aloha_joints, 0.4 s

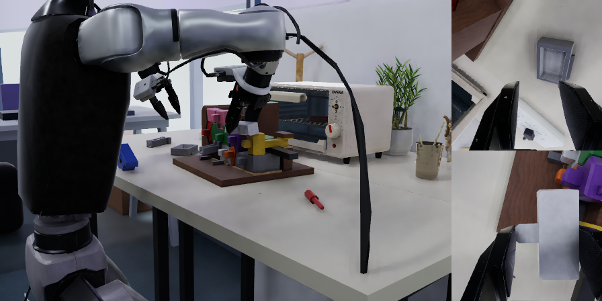R joints -96 -45 76 3 39 38 56, 298 -3 111, -1 48 -88, 98 18 8, 45. L joints -73 89 -70 38 28 -66 -26, 309 301 111, 43 -20 -88, -51 75 -42, 33. Camera -232 -733 236, 55 81 -19, 83 -56 0
[-1.276, 1.550, -1.218, 0.669, 0.484, -1.159, -0.462, 0.41, -1.672, -0.789, 1.330, 0.045, 0.687, 0.657, 0.973, 0.55]

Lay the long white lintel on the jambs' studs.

[-1.276, 1.550, -1.218, 0.669, 0.484, -1.159, -0.462, 0.41, -1.719, -0.688, 1.292, 0.210, 0.731, 0.756, 0.964, 0.40]
